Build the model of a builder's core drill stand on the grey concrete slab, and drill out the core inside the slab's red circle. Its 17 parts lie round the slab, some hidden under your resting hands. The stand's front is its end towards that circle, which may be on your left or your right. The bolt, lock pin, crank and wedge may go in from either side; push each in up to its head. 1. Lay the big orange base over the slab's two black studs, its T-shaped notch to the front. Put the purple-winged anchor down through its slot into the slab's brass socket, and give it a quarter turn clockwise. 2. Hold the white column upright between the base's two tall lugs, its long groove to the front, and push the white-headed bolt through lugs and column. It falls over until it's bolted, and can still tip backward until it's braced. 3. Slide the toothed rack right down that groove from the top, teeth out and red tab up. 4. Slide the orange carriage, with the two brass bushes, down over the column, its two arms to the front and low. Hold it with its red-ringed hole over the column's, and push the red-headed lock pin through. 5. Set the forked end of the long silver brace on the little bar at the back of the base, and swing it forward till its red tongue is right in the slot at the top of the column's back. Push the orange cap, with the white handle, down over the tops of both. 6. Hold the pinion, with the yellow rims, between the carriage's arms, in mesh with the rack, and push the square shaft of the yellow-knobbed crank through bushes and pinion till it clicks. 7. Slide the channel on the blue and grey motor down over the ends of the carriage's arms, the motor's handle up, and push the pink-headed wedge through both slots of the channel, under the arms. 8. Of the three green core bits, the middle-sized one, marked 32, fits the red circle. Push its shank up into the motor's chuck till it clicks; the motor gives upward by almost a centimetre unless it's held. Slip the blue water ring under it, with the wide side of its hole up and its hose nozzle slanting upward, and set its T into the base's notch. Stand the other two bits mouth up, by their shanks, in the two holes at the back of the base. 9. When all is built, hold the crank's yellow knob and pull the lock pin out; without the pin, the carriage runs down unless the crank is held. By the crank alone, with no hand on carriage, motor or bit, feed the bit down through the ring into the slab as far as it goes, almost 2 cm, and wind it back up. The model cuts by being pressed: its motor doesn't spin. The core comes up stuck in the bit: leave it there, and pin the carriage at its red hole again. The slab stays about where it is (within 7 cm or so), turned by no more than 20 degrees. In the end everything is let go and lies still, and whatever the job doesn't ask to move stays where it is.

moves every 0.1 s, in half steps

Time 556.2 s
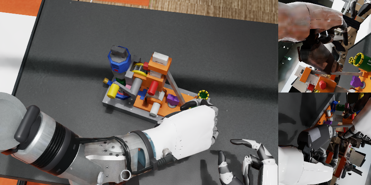C566 R541651291434496575573475563022e559627218 L524653305513575565401508510051e458595283

L479462473471486470500
L483470481468484467482
L485474482468484467482
L486476486468484467492
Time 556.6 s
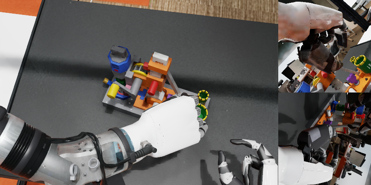C566 R541651291434496575573475563022e559627218 L519649303520583552404526495039e448596283

L486476490468484467500
L488480490470484466500
L490482489470486466500
L492480489470486466500
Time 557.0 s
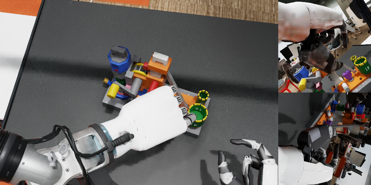C566 R541651291434496575573475563022e559627218 L515647303529587539411540477039e440599280

L491480493470484466500
L494482491470484466500
L493482493472484466500
L493482495472482464500
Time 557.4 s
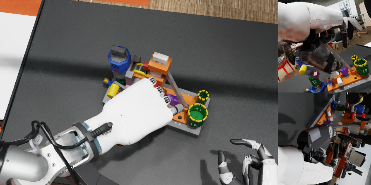C566 R541651291434496575573475563022e559627218 L512646303541587528424549458039e433603277

L491482495474482464500
L493480495474482464500
L493480495474482466500
L495480495474482466500
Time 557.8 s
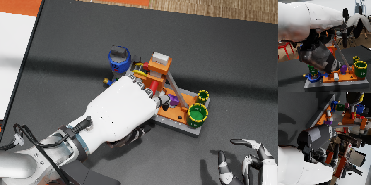C566 R541651291434496575573475563022e559627218 L509646303553582521440553440039e429607273

L493480495474482466500
L493480495474480466500
L493480497474480466500
L493482497474480466500
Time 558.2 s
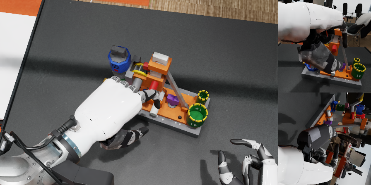C566 R541651291434496575573475563022e559627218 L506645303564575516459551424039e426610269

L491482497474478466500
L491482497474478466500
L493480497474478466500
L493480497476478465500
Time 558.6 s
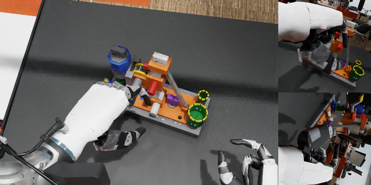C566 R541651291434496575573475563022e559627218 L504644304574566515481543412039e424614265

L493480497476478465500
L493482497476478465500
L495482497474478464500
L495482497474478464500
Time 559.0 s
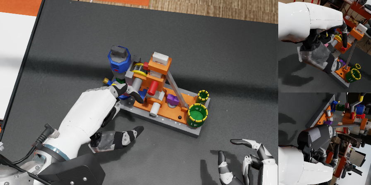C566 R541651291434496575573475563022e559627218 L501644304582554518501530405039e422617262

L495480497474478466500
L493482497476478465500
L493482495474478466500
L493484497474476466500
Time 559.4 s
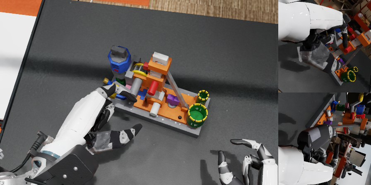C566 R541651291434496575573475563022e559627218 L499643305587543524520513403039e422620259

L493482497474476466500
L493484497474476466500
L491486497474476466500
L493486497474478464500
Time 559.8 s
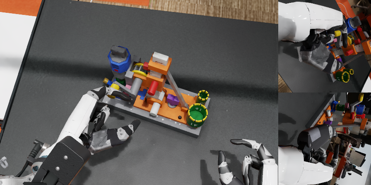C566 R541651291434496575573475563022e559627218 L497642306589532532536493407039e423623257

L493486497476478463500
L491486497476476463500
L491486497476476463500e502512488
L489488498474478464500e502510489
